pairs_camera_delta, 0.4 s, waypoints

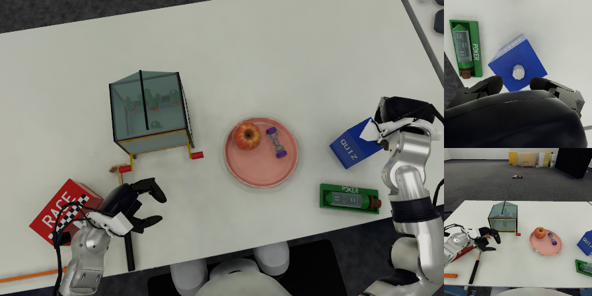R 349 -40 627, 2 30 96, 7 -95 29, 37, tips -20 61 131, -21 104 125, -47 35 52. L -136 132 619, 81 28 51, 15 -94 29, 27, tips 21 67 131, 17 96 129, 49 36 55. Camera 755, 0 -30 -95

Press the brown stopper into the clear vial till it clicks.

R: position x=-25 y=+102 z=-66 rotation rx=+0.8 ry=-4.2 rz=+2.9 grip=+6 thumb thumb_x=+0 thumb_y=+1 thumb_z=+0 index index_x=+0 index_y=+0 index_z=+0 | L: position x=+0 y=+0 z=+0 grip=+6 thumb thumb_x=+0 thumb_y=+0 thumb_z=+0 middle middle_x=+0 middle_y=+0 middle_z=+0
